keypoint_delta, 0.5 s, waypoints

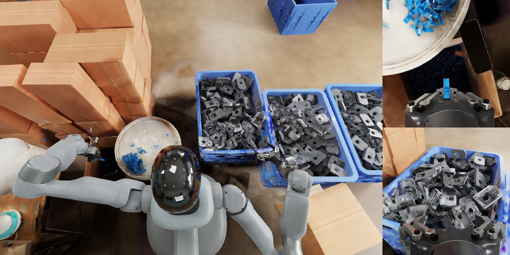R 423 1023 348, -29 58 76, 93 -1 36, 97. L -608 1159 304, 1 100 0, -18 0 -98, 10. Camera 1570, 0 91 42, 100 0 0

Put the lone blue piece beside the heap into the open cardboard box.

L500490501496500484502500517
